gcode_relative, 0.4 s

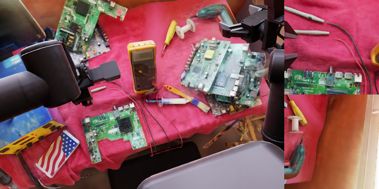R 467 -329 178, 81 22 -55, 27 -96 0, 107. L 372 176 65, 0 0 -100, -100 -8 0, 27. Camera 149 50 776, 25 -7 -97, -28 -96 0

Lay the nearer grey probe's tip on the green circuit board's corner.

T2 G91 G1 X17.7 Y4.4 Z-10.6 A-0.4 B0.0 C-1.4 S36.0
